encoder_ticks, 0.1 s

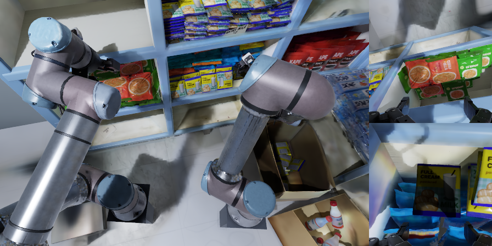R joints 64 -61 122 -207 -56 -24, 694 -270 494, 86 21 -46, -26 96 -5, 87. L joints 73 -126 113 -103 -81 -15, 376 315 753, 48 1 -88, -1 100 1, 88. Camera -155 -2 1346, 48 3 -87, 5 -100 0
2778,1354,3438,-309,1415,1779,87,2876,610,3330,871,1125,1877,88

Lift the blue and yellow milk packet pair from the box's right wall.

2776,1348,3441,-306,1416,1777,88,2876,610,3330,871,1125,1877,88
